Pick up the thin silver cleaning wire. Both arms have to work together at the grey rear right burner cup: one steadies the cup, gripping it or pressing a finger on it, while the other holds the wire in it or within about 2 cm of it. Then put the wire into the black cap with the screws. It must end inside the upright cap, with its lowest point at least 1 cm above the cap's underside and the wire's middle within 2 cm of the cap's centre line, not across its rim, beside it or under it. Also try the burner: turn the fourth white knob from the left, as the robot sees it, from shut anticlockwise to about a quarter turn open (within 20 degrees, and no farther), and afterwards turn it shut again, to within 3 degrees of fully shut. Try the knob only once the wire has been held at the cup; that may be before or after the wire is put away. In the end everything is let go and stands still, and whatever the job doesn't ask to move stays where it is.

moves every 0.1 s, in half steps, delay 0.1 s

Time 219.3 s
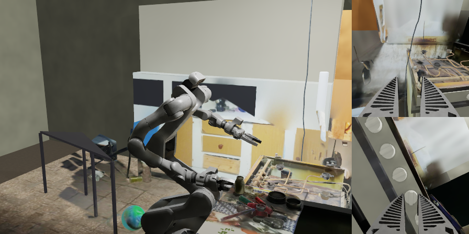C513 R589689636590500455483407467033e445637679 L637660734578534447444499417058e507603832

R499500498440500531500
R499500498465500519500
R499500498491502504500
hold
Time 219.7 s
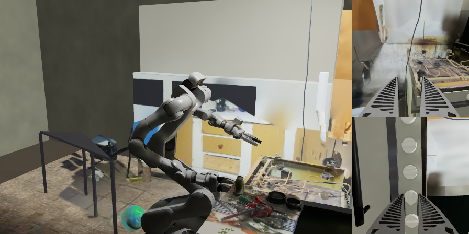C513 R589689636589500455499400498033e445637680 L637660734578534447444499417058e507603832

hold
hold
hold
R500500500522500490500
R500500500547500478500
